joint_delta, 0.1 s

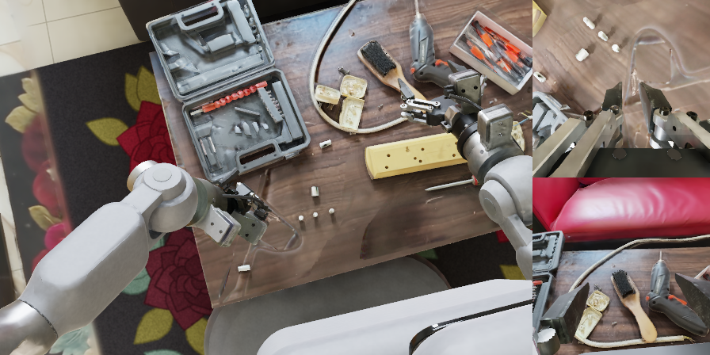R joints -90 69 25 115 19 -27 8, 419 -216 194, 80 11 -59, 14 -99 0, 88. L joints 33 -40 47 -96 26 -15 43, 253 95 62, -11 -49 -87, -66 68 -30, 19. Camera 150 118 1274, 14 -3 -99, -22 -98 0

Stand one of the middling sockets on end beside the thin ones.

L491517518454585525510501
